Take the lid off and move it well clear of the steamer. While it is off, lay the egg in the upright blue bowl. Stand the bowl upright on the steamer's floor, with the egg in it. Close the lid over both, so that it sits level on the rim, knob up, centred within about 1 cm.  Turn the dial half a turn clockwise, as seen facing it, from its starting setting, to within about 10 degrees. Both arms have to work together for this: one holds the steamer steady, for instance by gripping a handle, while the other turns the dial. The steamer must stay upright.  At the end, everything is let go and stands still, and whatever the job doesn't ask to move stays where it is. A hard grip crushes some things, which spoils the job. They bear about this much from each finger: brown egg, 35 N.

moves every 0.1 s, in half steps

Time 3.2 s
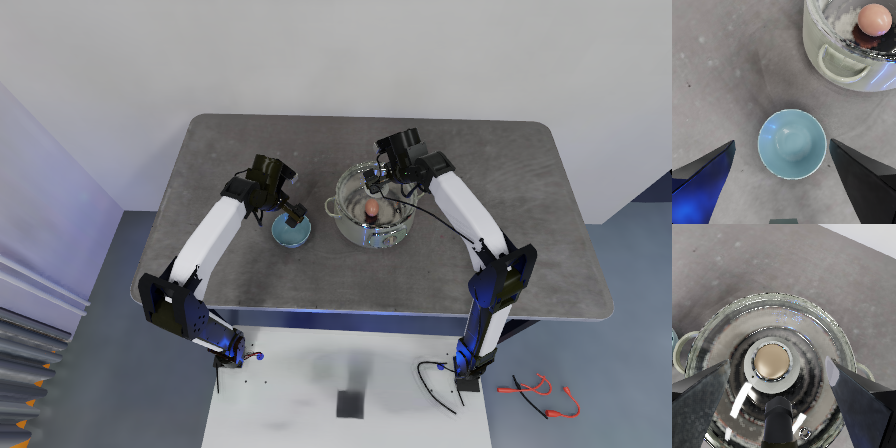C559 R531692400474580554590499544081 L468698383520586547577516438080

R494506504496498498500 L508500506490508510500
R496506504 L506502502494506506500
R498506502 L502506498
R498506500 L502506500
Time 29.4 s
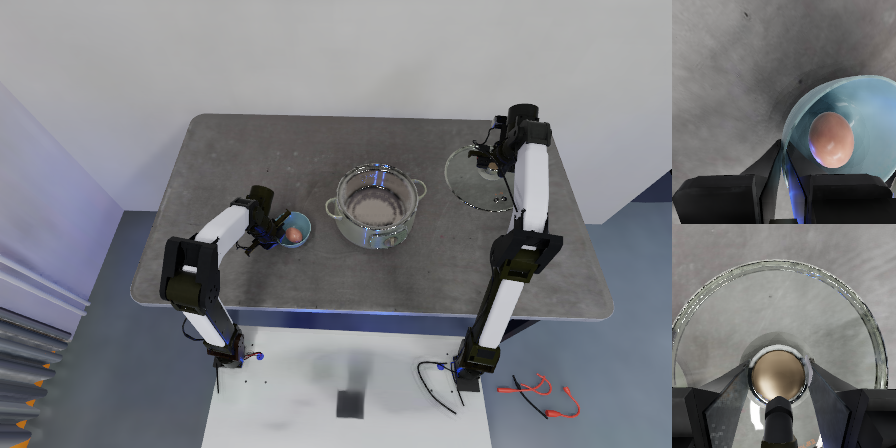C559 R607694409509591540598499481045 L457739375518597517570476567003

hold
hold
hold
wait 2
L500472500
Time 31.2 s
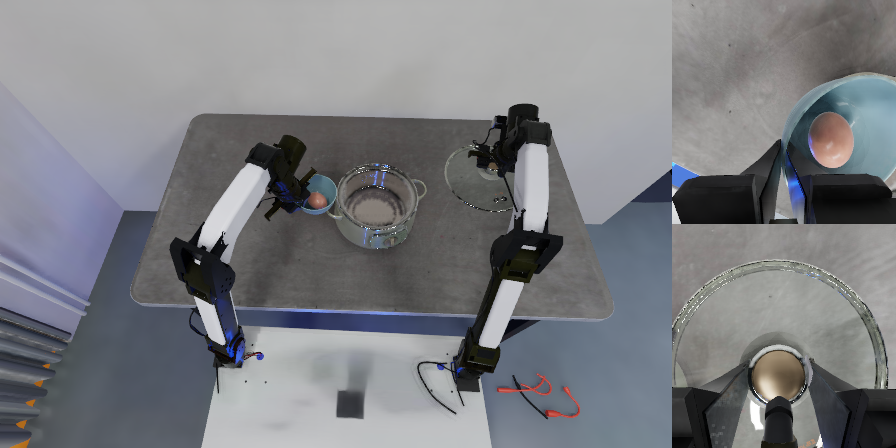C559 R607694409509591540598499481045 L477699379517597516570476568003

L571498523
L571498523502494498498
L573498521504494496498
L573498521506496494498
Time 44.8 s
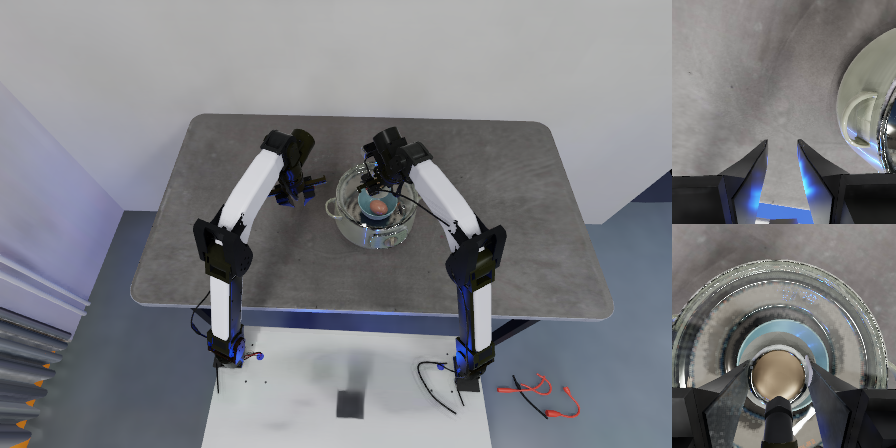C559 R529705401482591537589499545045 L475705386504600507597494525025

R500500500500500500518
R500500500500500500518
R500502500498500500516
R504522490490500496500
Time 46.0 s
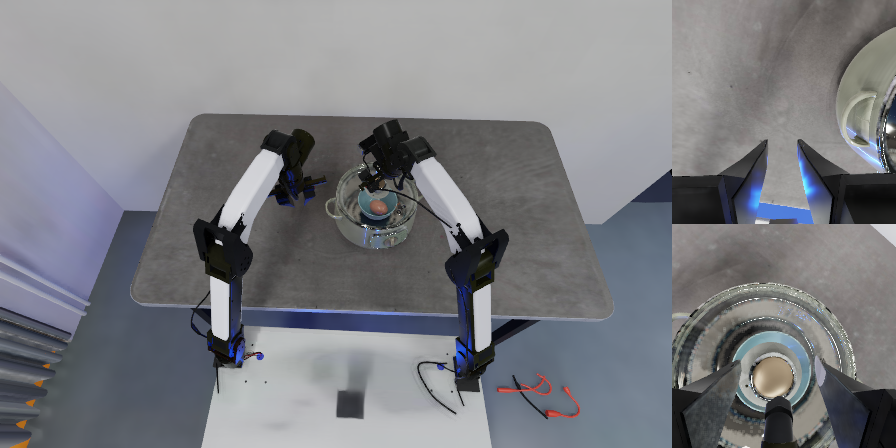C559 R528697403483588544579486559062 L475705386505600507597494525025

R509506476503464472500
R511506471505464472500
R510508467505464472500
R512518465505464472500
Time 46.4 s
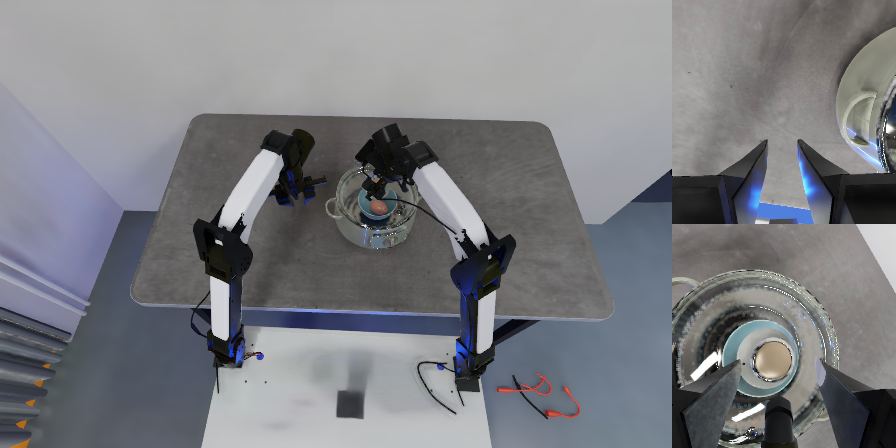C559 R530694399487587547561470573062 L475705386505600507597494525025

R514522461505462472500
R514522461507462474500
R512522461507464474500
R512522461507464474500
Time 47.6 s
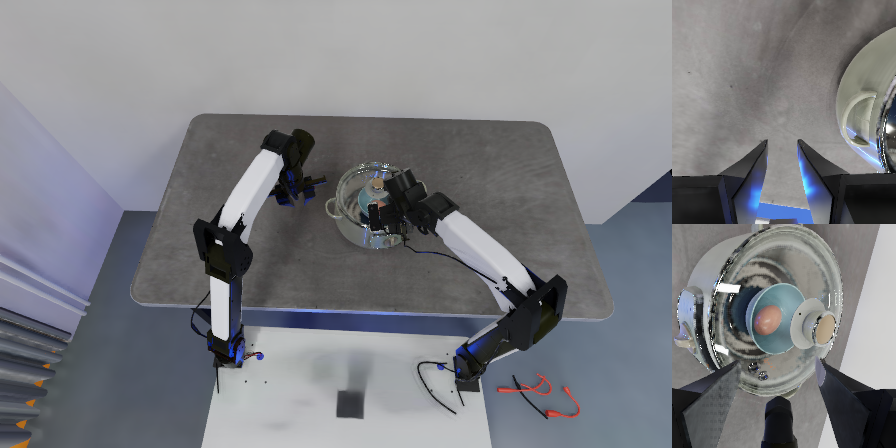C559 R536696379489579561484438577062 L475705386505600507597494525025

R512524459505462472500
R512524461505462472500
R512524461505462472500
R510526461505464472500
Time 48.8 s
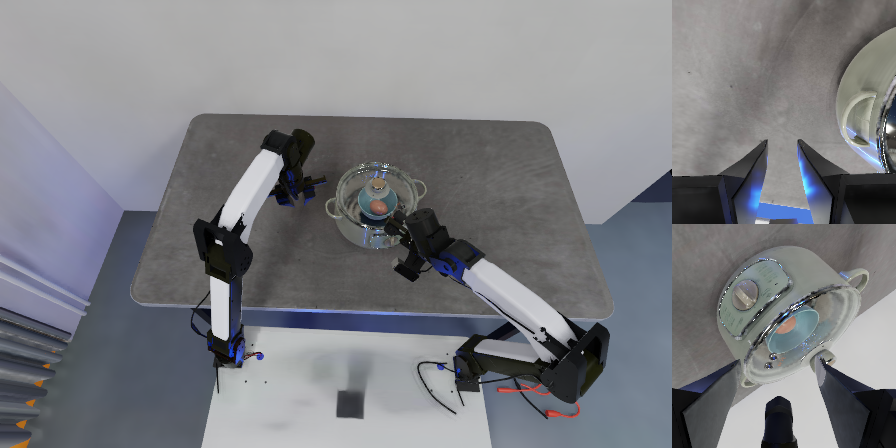C559 R541700364479569569419448527062 L475705386505600507597494525025

R504544468517474471500
R505550476523480469500
R505550484527484471500
R502552494527486471500 L522504505
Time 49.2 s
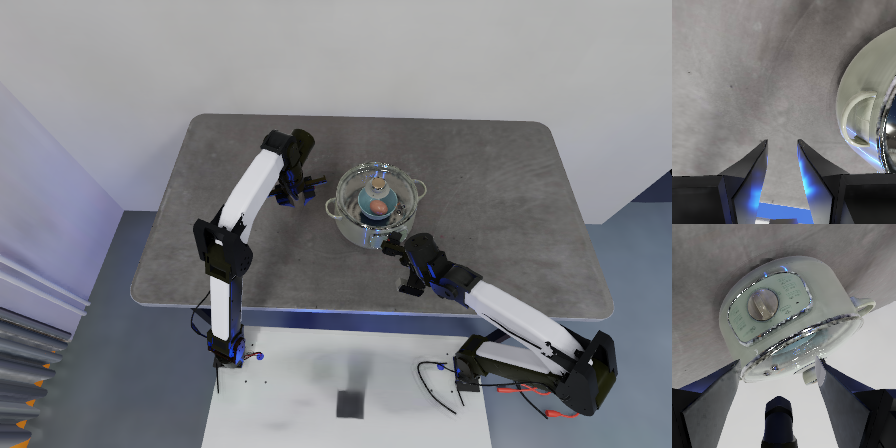C559 R541707361480559578409459508062 L475705386505600507596494525025

R498552500529486471500 L547510512
R496548504527486473500 L565516515
R498544504523486475500 L569518517
R498536504519488479500 L557514515
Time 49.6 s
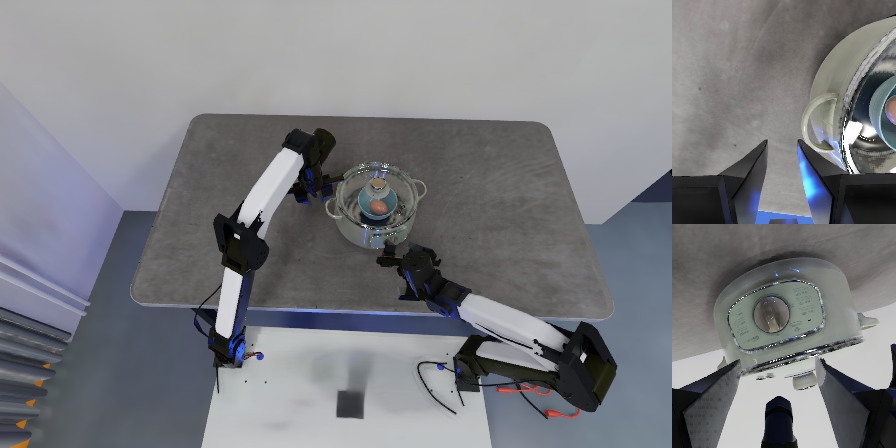C559 R541713362480547586404472493062 L488707389506600507597493524025

R498538502517490479500 L539532510
R498540500517490479500 L522546507
R498538500515490479500 L516548509
R500528500509492484500 L515534511
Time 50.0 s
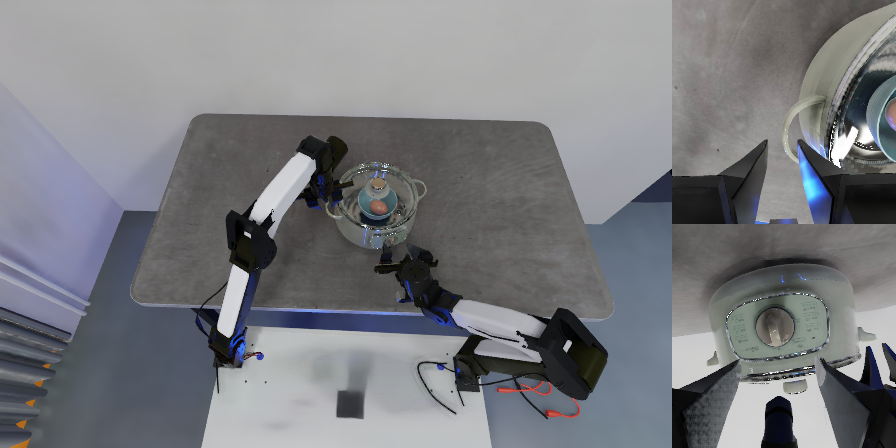C559 R540717362479538590403483485062 L493715390505600506597494525025

R500530500509492484500 L506528510
R500538498509492484500 L500528506
R502538498509494484500 L498524504
R502528500509494486500 L500512506
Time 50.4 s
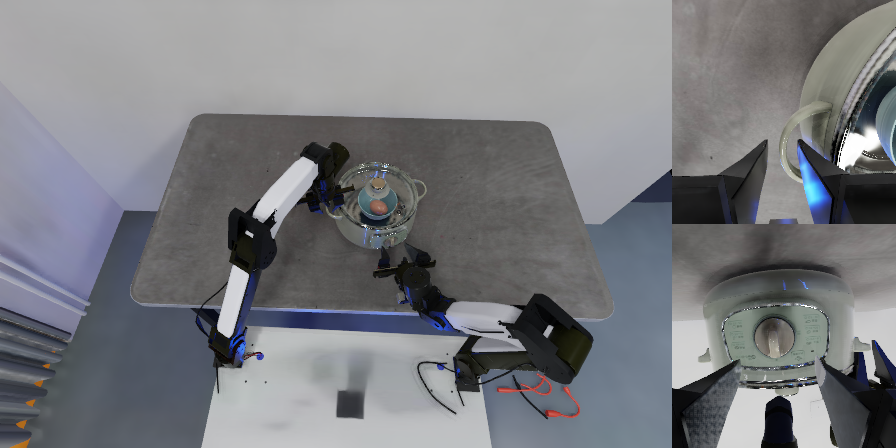C559 R539720363478532592403490480062 L494720390504600505597494525025

R502528498507496488500 L500510506
R502530498505494488500 L498504504504500500475
R504530498505494486500 L498500504502500500475
R502532496507494486500 L498496504502500500487
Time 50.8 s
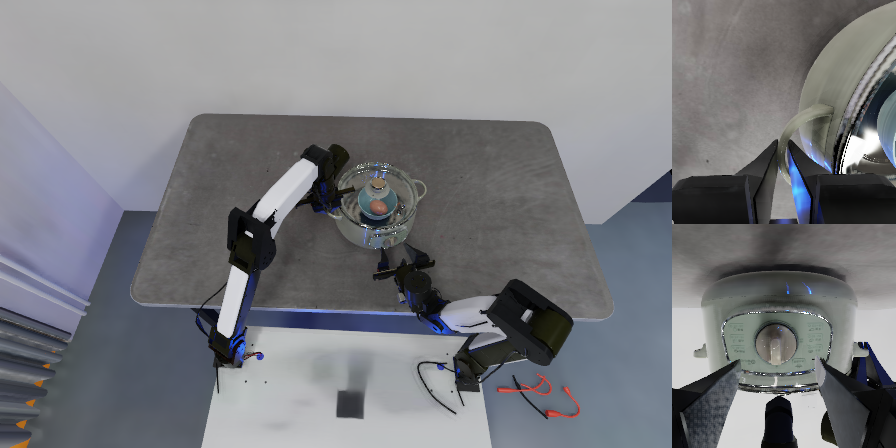C559 R539722364477526594403497477062 L494722390505600506596494526008

R500528496503494488500 L496496504502502502493
R502520494500496492500 L498496504502502502493
R502520494496498494500 L498496504502502502493
R504526492492498492500 L496496504
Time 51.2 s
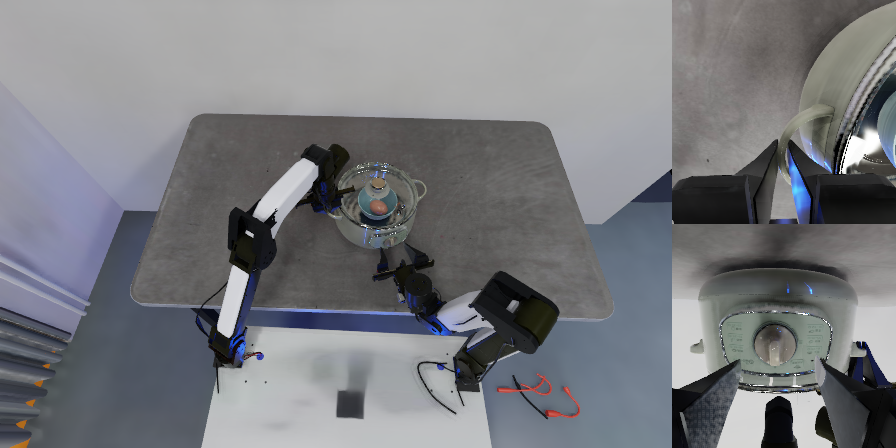C559 R539723364476522595403500475062 L494722390505600505596494526008

R504526492492498492500 L498496504
R504526492492498492500 L498496504
R504526492492498492500 L496496504
R504526494492498492500 L496496504
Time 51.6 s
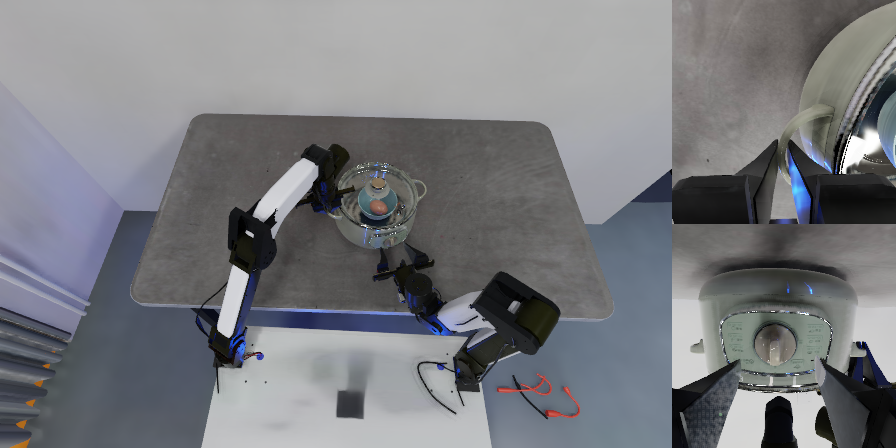C559 R539722364476522595403500475062 L494722390505600505596494526008

R504526494492498492500 L496496504
R504526494492498492500 L498496504
R502526492492498492500 L498496504
R502526492492498492500 L498496504
R502526492492498494500 L498496504
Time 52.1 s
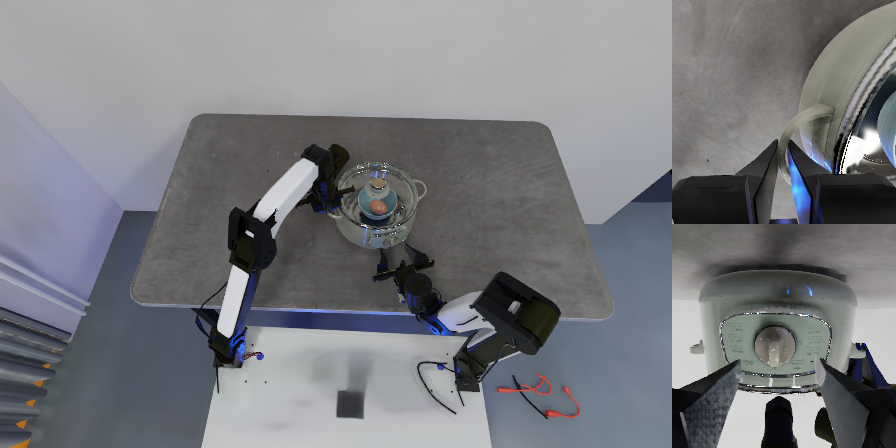C559 R539723364476523594403500475062 L494722390505600505596494526008

R504524494494498494500 L498496504
R504524494494498494500 L496496504
R504524494492498492500 L498496504
R504526492492498492500 L498496504
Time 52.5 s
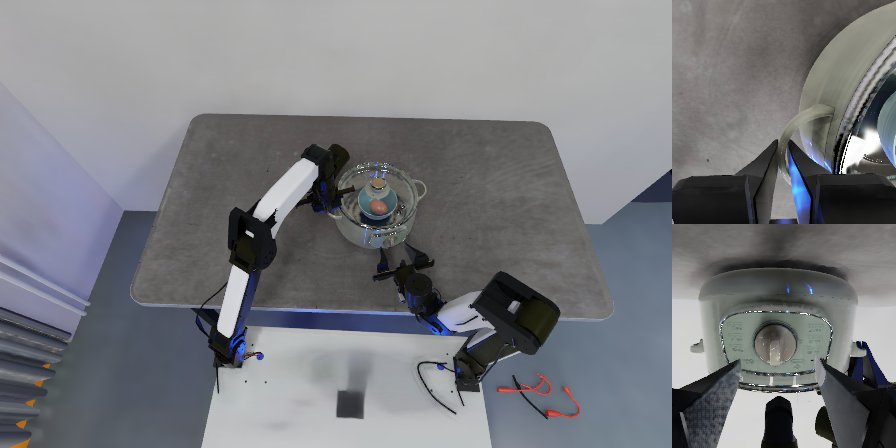C559 R539722364476522595403500475062 L494722390505600505596494526008

R504528492492498492500 L498496504
R504526494492498492500 L496496504
R502526494492498492500 L498496504
R504526494492498492500 L498496504
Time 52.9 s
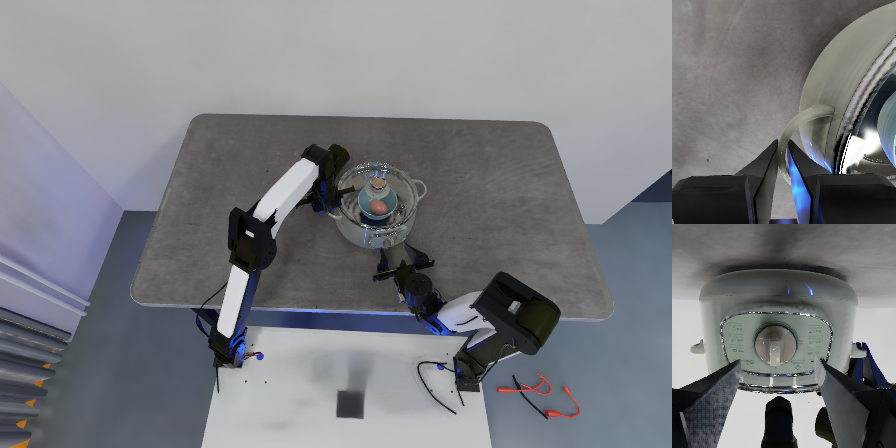C559 R539723364476522594403500475062 L494722390505600505596494526008

R504526494492498494500 L496496504
R502526492492498492500 L498496504
R502526492492498492500 L498496504
R504526494494498494500 L498496502
R504524494494498494500 L498496504
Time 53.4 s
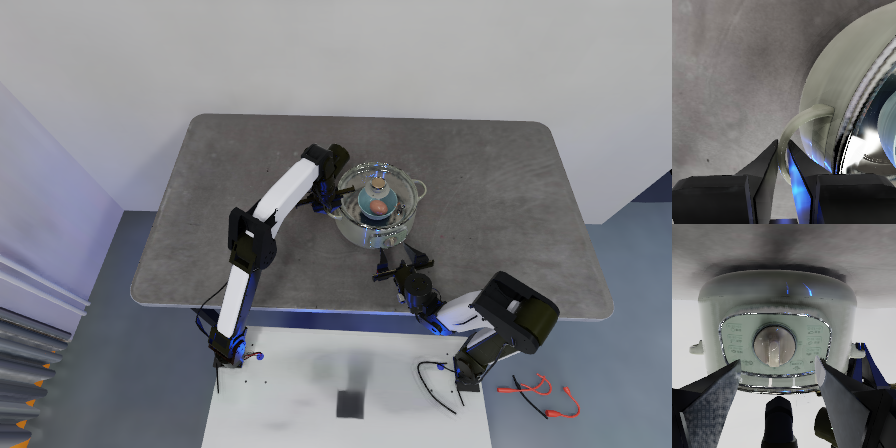C559 R539723364476522594403500475062 L494722390505600505596494526007

R504524494494498494500 L498496504
R504526492492498492500 L498496504
R504526492492498492500 L496496504
R504526492492498492500 L498496502
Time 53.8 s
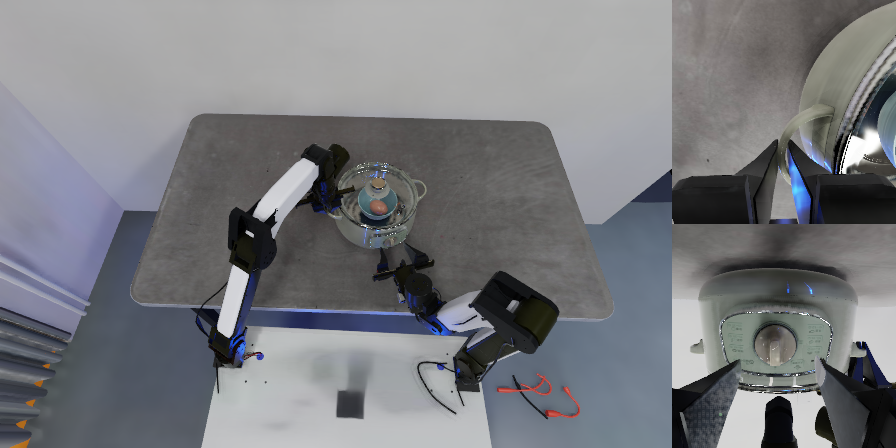C559 R539723364476522595403500475062 L494722390505600505596494526007

R504526492492498492500 L498496504
R504526492492498492500 L498496504
R504534498492498492462 L496496502
R504538504492498492462 L496496504
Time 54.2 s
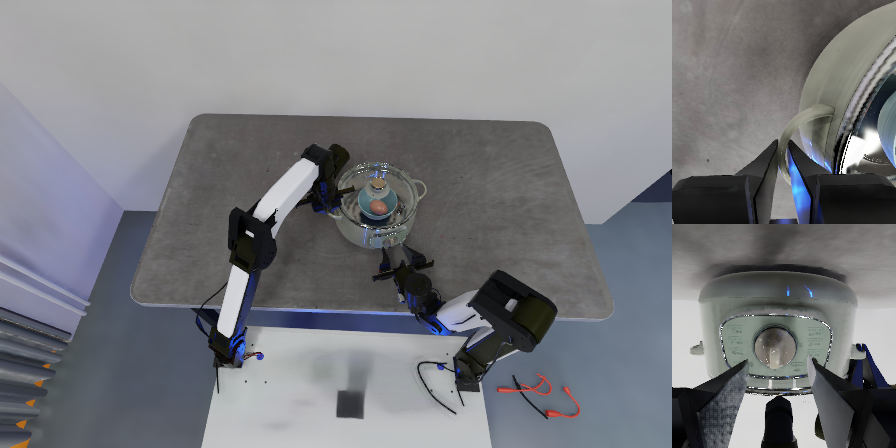C559 R539724364476523594403500475039 L494722390505600505596494526007

R504534502492498494476 L498496504
R500526504494498494495 L498496502
R498526506494498494500 L498496502
R498526504494498494500 L498496504
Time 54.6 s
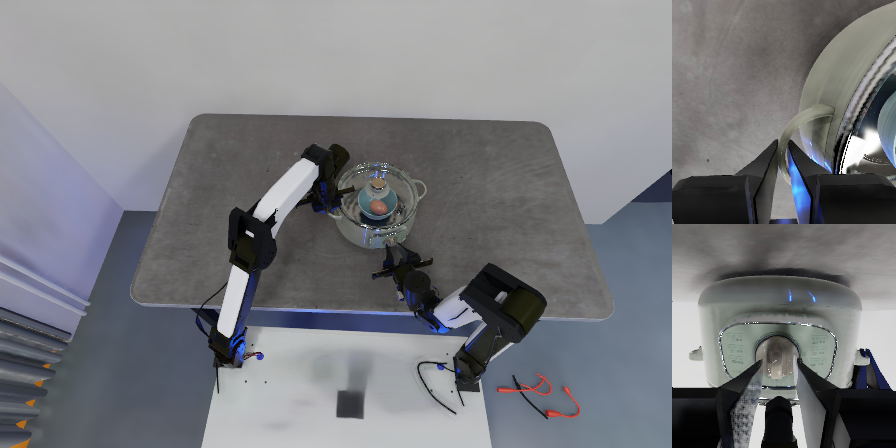C559 R539725366476523594403500476025 L494722390505600505596494526007

R498526504494498494500 L498496504
R498526506492498494500 L498496502
R500526504492496494500 L498496502
R502524502492498494475 L498496500
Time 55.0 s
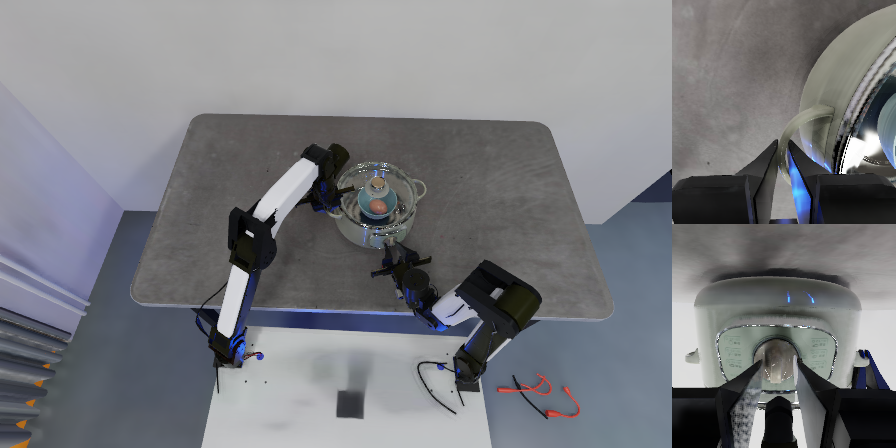C559 R538725368475523594403500475021 L494722391504600507596494526007

R502524500494498492475 L500496498
R502524498494498492485 L502496494
R502524498492498492485 L502496494
R504524496492500494485 L502496494
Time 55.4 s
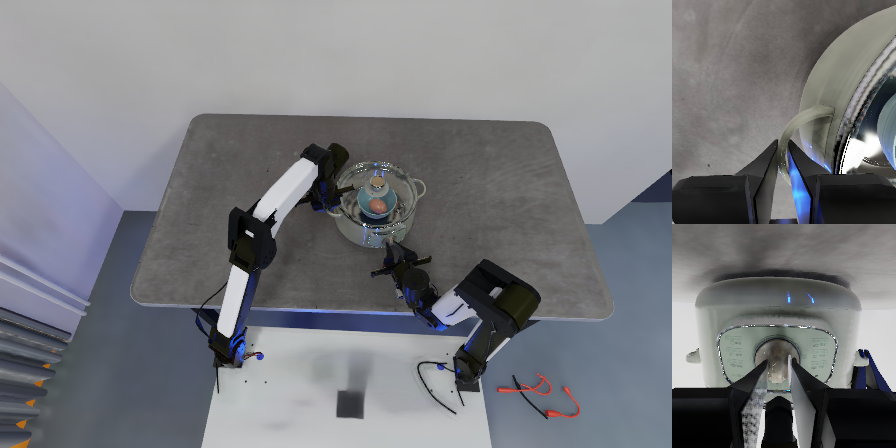C559 R538725368475522594403500475016 L493722392504600507596494526007

R504524496492500494490 L502496494
R502524496492498492490 L504496494
R504524498492498492490 L502496494
R502524496492498492490 L502496494
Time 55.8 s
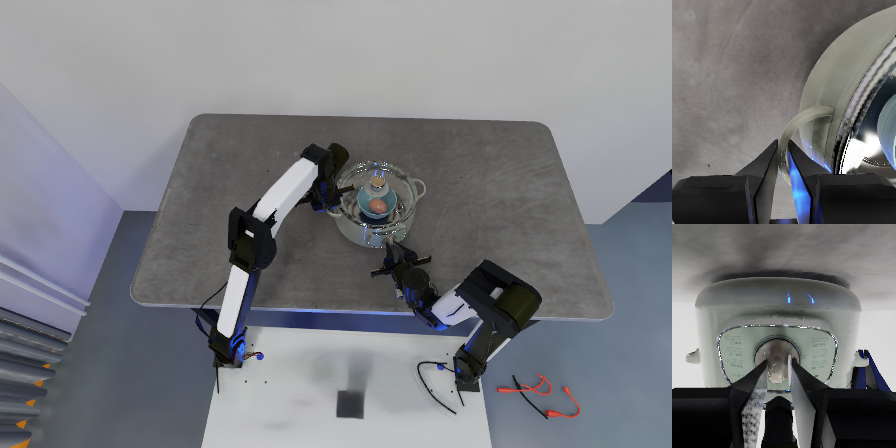C559 R538725368475523594403500475016 L493722392504600507596494526007

R504524496494500494490 L502496494
R504524496494500494490 L502496494
R502524496494498494490 L502496494
R504524496492498492490 L504496492
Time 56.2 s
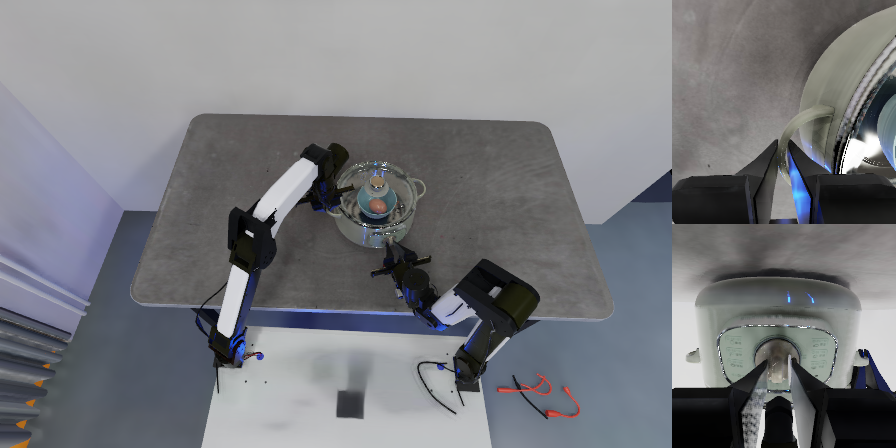C559 R538725368475522594403500475016 L493722392504600507596494526007

R504524496492498492490 L504496492
R504524496485506519504 L504498494
R504522496478512545500 L504498494
R504522498470520580500 L502496492
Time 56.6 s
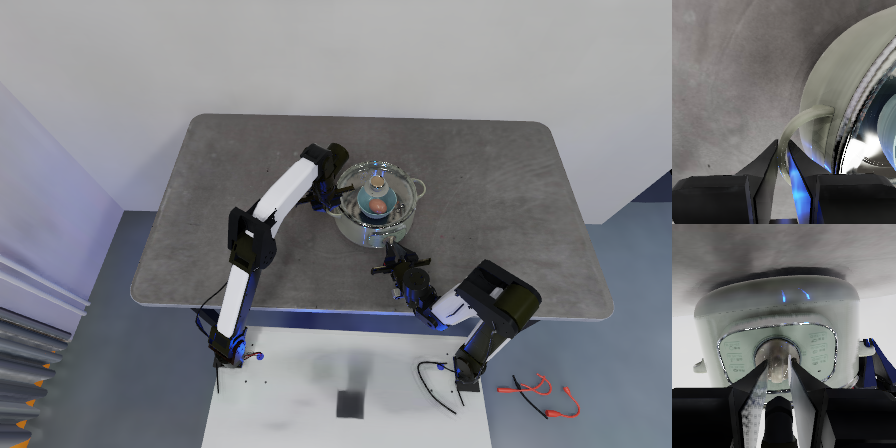C559 R538725368475523594403487478016 L493722392504600507596494526007

R504524498465526600500 L504496492
R502522498461528612500 L504498492
R504522498461528616500 L504498492
R502522498460528618500 L504498492
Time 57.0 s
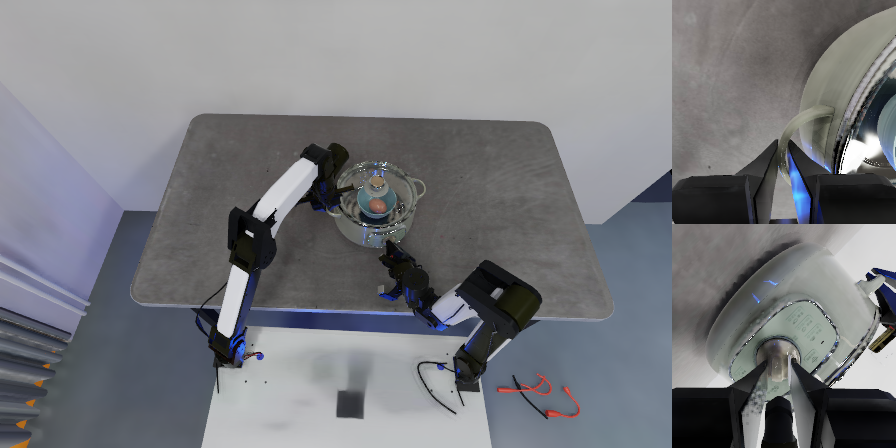C559 R538725368476523594439421503016 L493722392504600508596494526007

R500520498460528618500 L504496492
R500520498460528618500 L504496492
R500520498462528618500 L504498490
R500518498462528618500 L504498490
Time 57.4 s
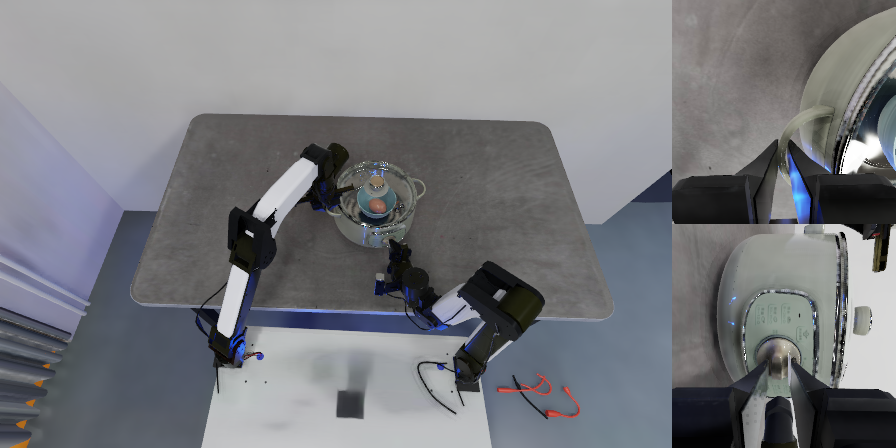C559 R539726368476524594510404527016 L493722392503600508596495526007

R500516498462528620500 L504498490
R498516500462528620500 L504498490
R498514500464528620500 L504496490
R500512500464530620500 L504496490
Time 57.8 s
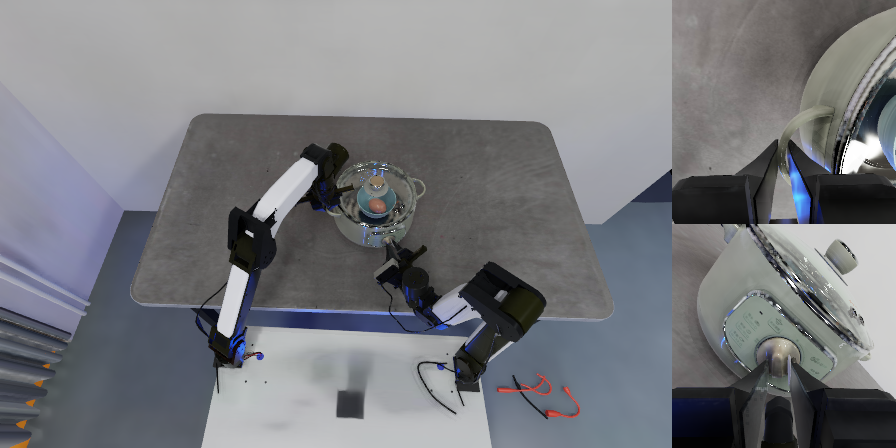C559 R538727368476525594575444534015 L493722392503600508596495526007

R500510500464530620500 L506498490
R500510502467526606500 L504498490
R500510502472522591500 L506498490
R502508502483514555500 L506498490
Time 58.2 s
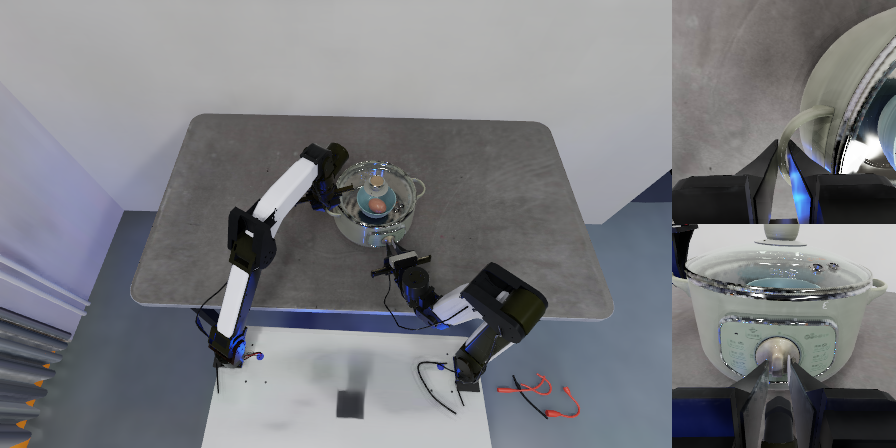C559 R538727368475525593597503525015 L493722392503600509596495526007

R502508502491508524500 L505498488
R504508502496504506500 L505498488
R504508502 L506498490
R504508502 L506498490
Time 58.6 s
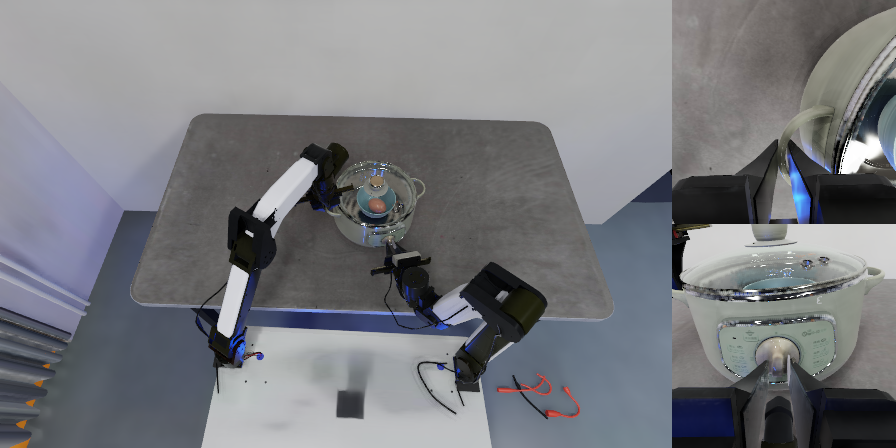C559 R538727368475525593597510523015 L493722392503600509596495526007

R504508502 L505498488
R504508502 L505498488
R504508502 L505498488
R504508500496502500520 L505498488
R506506496496502500520 L505498488
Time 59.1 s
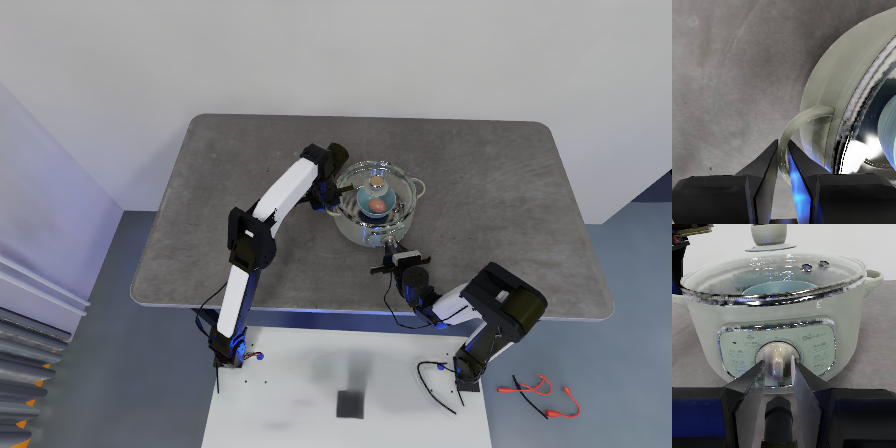C559 R538725368475524594597511523027 L493722392503600509596495526007

R513500471492500496538 L501498488496502498519
R518498449486500491527 L497498488498502498519
R519500441479500489515 L496476492500500498515
R523510443477500487500 L490460508
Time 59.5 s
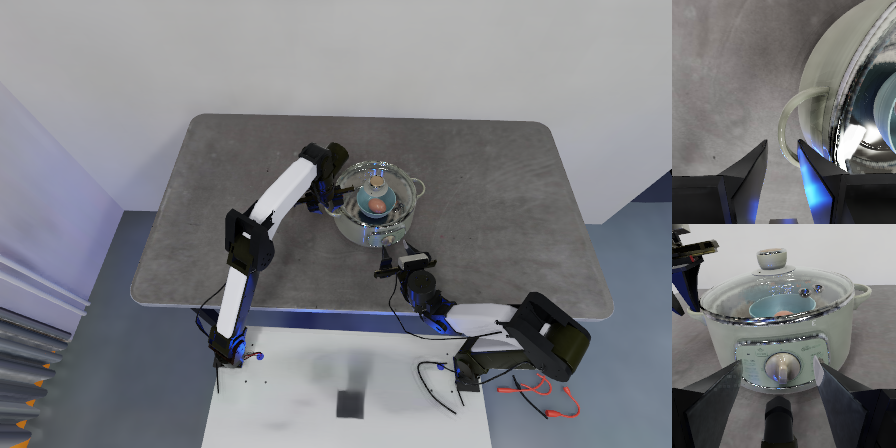C559 R539718361474525593596513523060 L493717389505600507597493523025

R518526463481502487500 L482452507502494500500
R513538481485502487500 L474464503500494500500
R510534492490500490500 L472474503
R506526494492500494500 L478474507504494500500
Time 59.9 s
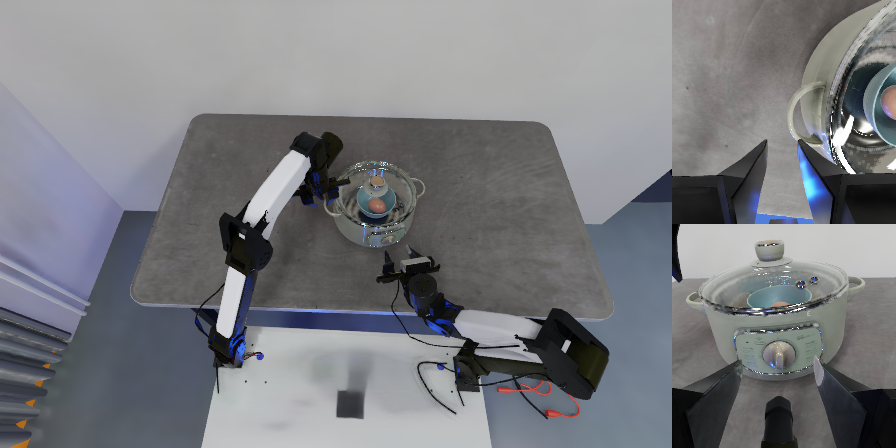C559 R540718358476529593597512522060 L490708388506600507597493523025

R504524494492500494500 L484482507504494500500
R504526494492500494500 L484490509
R506524496494500492500 L482494509
R506522496494500494500 L482496509
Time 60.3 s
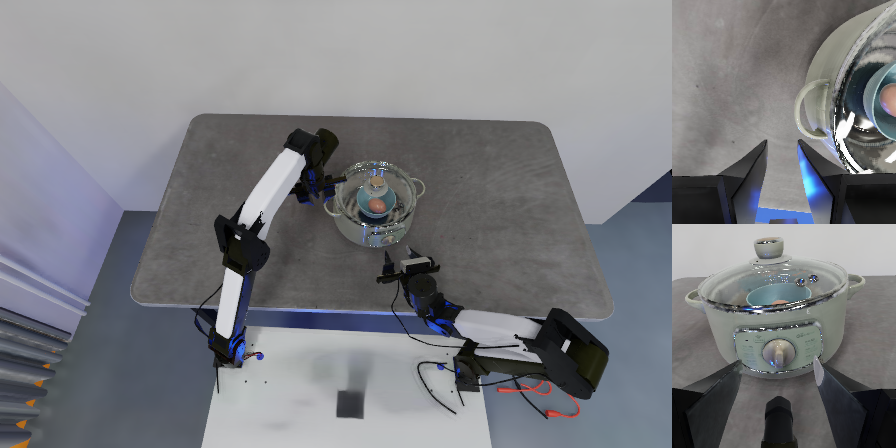C559 R541719358476530592597512522060 L488705387506600508597492523025

R506520496494500494500 L484494511
R504522496494500494500 L486496511
R504522494494500492500 L484496511
R506522496494500494500 L488500511
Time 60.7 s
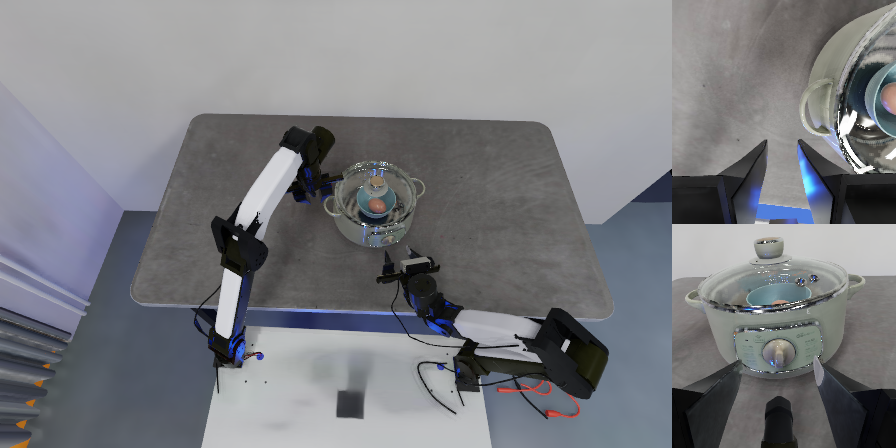C559 R541719358476530592597512522060 L486703387506600508597492523025

R506520496494500494500 L492502510
R504522496494498494500 L497504512
R504522494494498494500 L497506512
R504522494494498494500 L497508512
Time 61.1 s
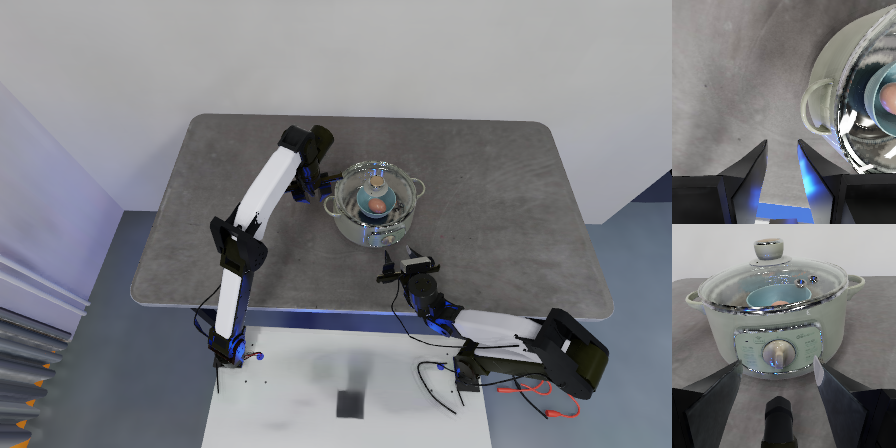C559 R541719358476529592597512522060 L486702387506599508597492523025

R504522494494498492500 L497510512
R504522494494498492500 L497508512
R504524494494498492500 L497508512
R504524494494500492500 L497508514
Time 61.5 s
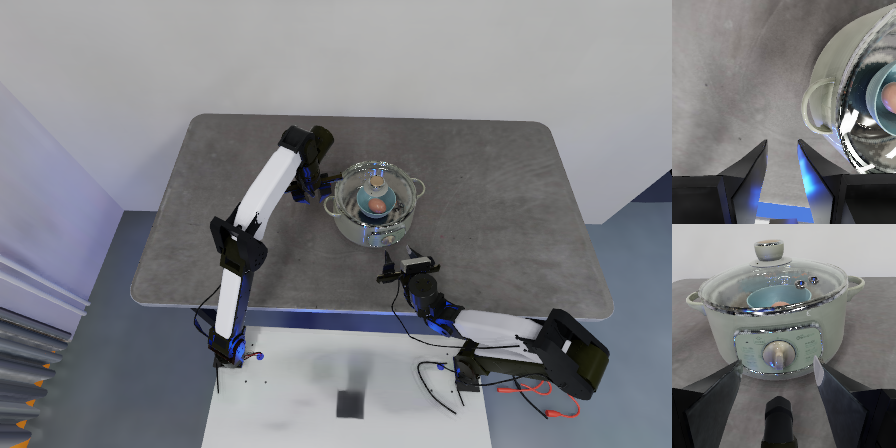C559 R541719358476529593597512522060 L486703387506600508597492523025

R504524494492500492500 L497508514
R506524496494500494500 L497506514504494500500
R504522496494500494500 L497508514
R504522496494500494500 L499506514504494500500
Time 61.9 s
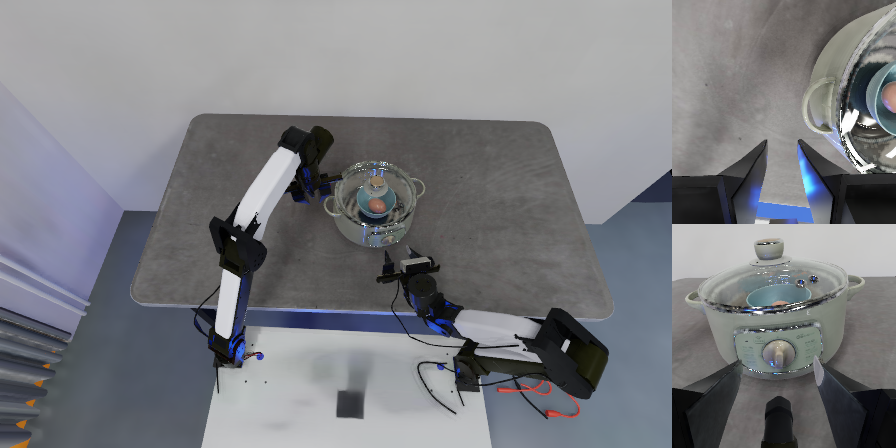C559 R541719358476529593597511522060 L486703387506600508597492523025

R506522494494500494500 L499506516
R506522494494500494500 L499506516
R506522496494500494500 L497508514
R506524496494500494500 L497510512
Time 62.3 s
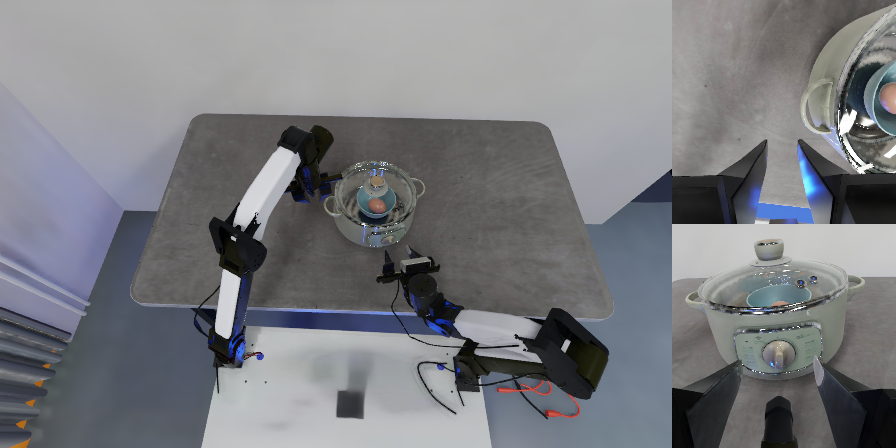C559 R540719358476529593597512522060 L486702387506599508597492523025

R506524494494500494500 L497510512
R504522494492498494500 L497508514
R506522496492500492500 L497508514
R504524494492498492500 L499508514
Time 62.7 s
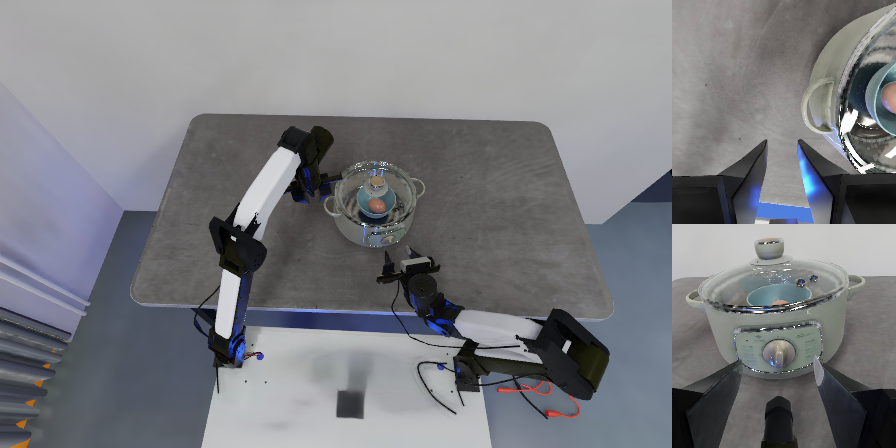C559 R541719358476530592597511522060 L486702387506599508597492523025

R504522496494500494500 L499508514
R504522496494500494500 L497508514
R504522496494500494500 L497508514
R504520496494500494500 L499508516
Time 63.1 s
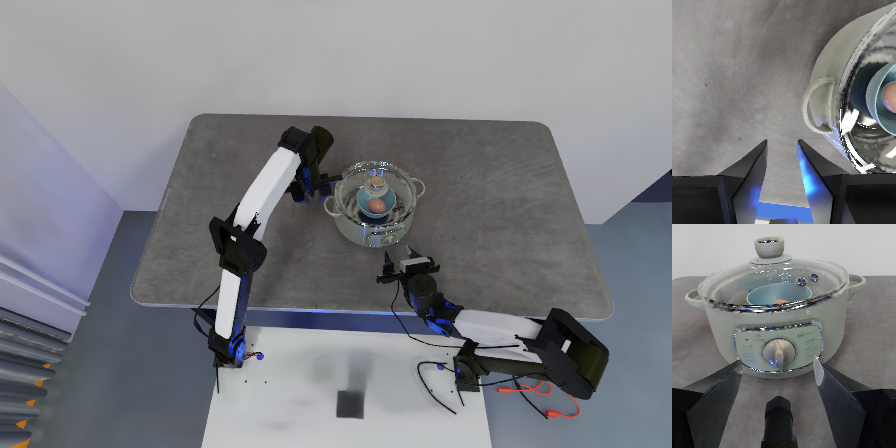C559 R540719358476530592597511522060 L486703387506600508597492523025

R506520496494500494500 L499506516
R506520496494500494500 L497506514
R504520496494500494500 L497510514
R504522496494500494500 L497510514
R506522496494500494500 L497508514
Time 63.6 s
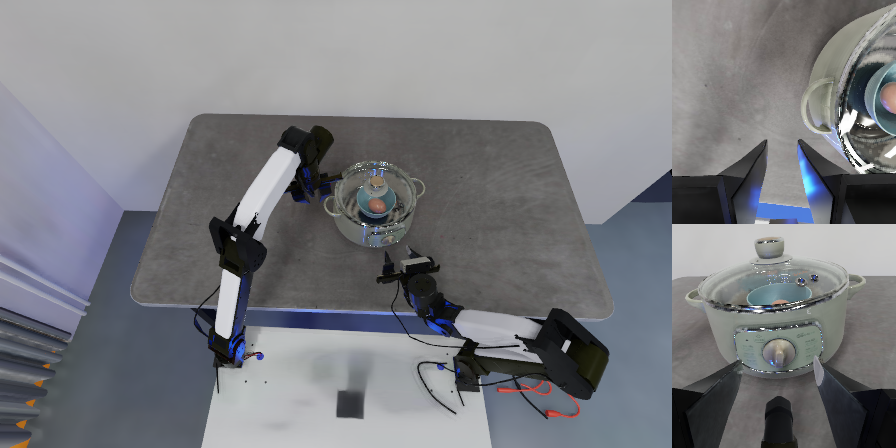C559 R540719358476530592597511522060 L486702387506599508597492523025

R506520496494500494500 L497510514
R504520496494500494500 L497510514
R504522496494500494500 L497508514
R506522496494500494500 L497508514
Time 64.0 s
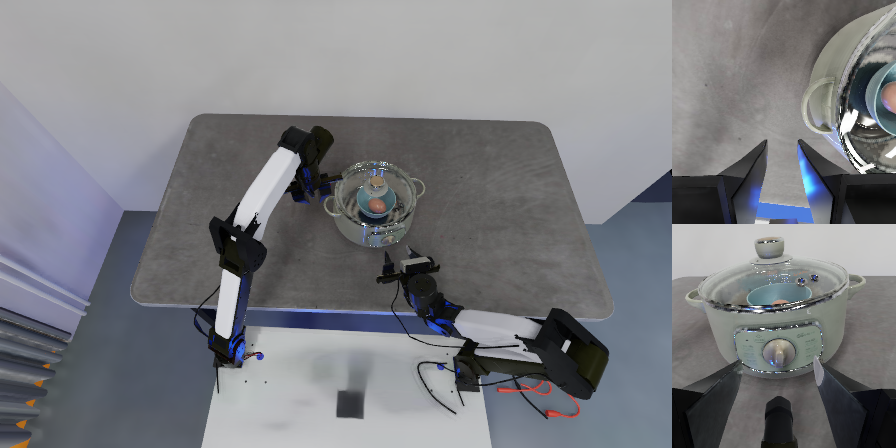C559 R540719358476530592597511522060 L486703387506599508597492523025

R506520496494500494500 L497508514
R504520494494500494500 L499506516
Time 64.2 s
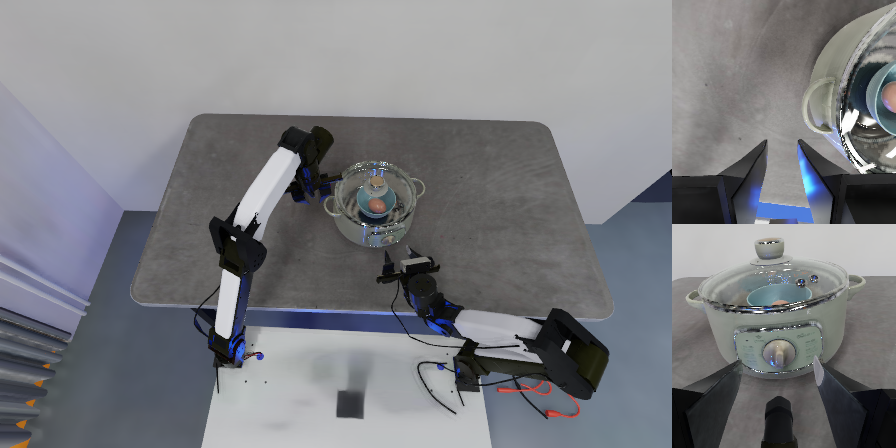C559 R540719358476530592597511522060 L486703387506600508597492523025

done
